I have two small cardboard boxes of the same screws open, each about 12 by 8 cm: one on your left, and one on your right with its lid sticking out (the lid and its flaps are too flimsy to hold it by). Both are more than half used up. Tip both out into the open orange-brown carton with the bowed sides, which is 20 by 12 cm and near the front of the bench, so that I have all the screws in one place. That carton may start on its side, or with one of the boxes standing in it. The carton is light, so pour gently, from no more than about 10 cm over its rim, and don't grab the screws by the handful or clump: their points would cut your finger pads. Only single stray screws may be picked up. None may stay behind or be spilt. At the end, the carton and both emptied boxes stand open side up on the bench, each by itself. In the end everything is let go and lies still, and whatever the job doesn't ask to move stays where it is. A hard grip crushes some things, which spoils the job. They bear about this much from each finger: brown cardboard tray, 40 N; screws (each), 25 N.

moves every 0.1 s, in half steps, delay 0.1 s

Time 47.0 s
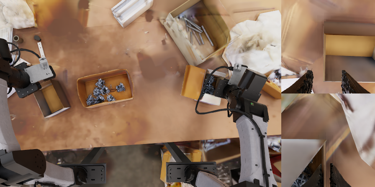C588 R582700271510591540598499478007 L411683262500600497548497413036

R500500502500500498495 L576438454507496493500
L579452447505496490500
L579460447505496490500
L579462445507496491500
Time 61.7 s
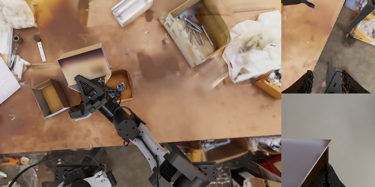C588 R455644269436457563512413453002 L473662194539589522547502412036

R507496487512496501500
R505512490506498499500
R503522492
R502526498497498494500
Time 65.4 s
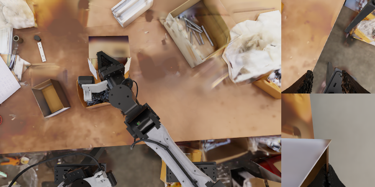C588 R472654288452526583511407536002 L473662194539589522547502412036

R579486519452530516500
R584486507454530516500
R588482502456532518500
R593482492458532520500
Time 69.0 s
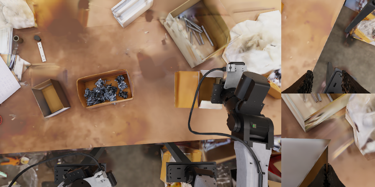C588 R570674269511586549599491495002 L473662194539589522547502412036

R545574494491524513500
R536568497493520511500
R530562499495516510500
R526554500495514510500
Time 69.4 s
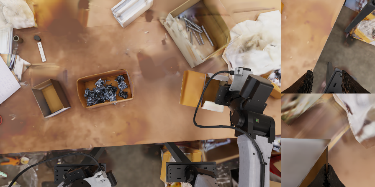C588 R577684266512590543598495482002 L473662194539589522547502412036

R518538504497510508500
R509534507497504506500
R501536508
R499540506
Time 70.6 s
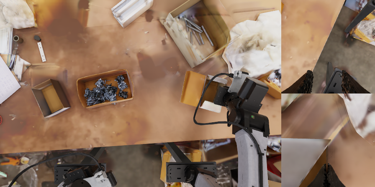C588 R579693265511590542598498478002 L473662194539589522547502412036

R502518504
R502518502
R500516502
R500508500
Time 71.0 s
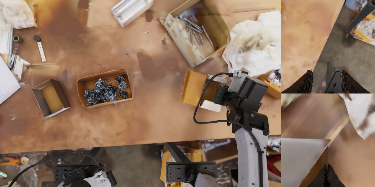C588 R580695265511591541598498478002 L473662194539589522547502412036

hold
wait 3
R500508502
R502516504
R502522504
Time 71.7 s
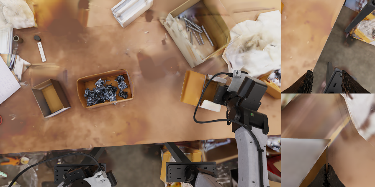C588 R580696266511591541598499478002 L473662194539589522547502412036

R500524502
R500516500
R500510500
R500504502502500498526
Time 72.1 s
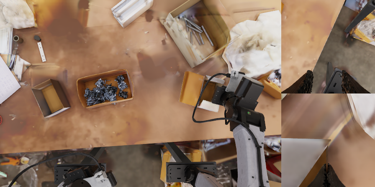C588 R579699265510591540598499478002 L473662194539589522547502412036

R500500502500500500526
R500500502500500500516
hold
hold
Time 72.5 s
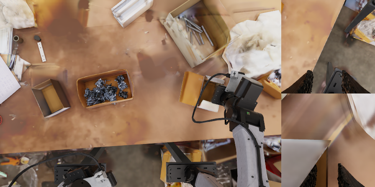C588 R579700265510591540598499478027 L473662194539589522547502412036

hold
R495482484494500501500
R491466467490500501500
R490438455488500501500
R490408451492502501500
R482380456498502498500
R470374455500504498500
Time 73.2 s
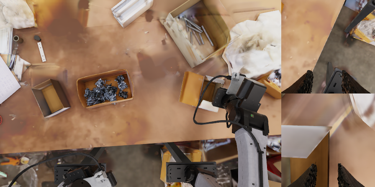C588 R578691261509592538598499478027 L473662194539589522547502412036

R457388464500502498500
R450402474502500498500
R464436477
R484462475
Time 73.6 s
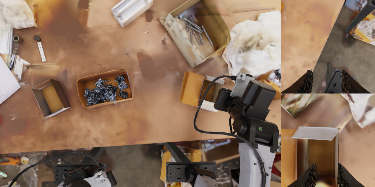C588 R572676261508590542598501480027 L473662194539589522547502412036

R498478474496504496500
R500478478496504496500
R500478482
R499476484
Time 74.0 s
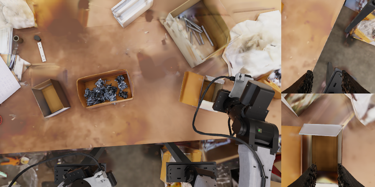C588 R572676259508591540598501478027 L473662194539589522547502412036

R499476488
R499482492
R500492496
hold
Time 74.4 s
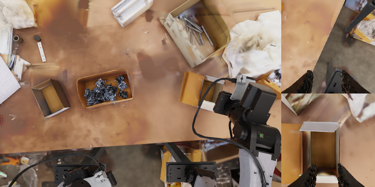C588 R572673258510591540597499477027 L473662194539589522547502412036

hold
hold
hold
hold
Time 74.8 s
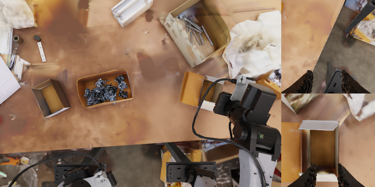C588 R572673257511591540597499477027 L473662194539589522547502412036

hold
hold
hold
hold
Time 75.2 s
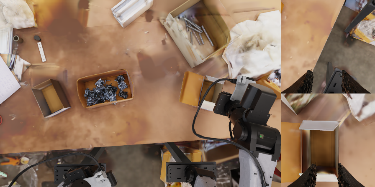C588 R572673257511591540597499477027 L473662194539589522547502412036

hold
hold
hold
hold
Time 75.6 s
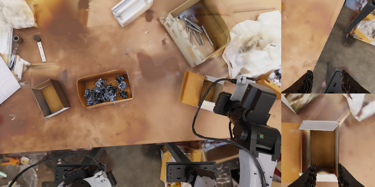C588 R572673257511591540597499477027 L473662194539589522547502412036

hold
hold
hold
hold
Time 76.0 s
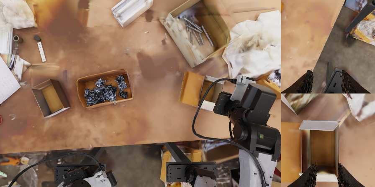C588 R572673257511591540597499477027 L473662194539589522547502412036

done
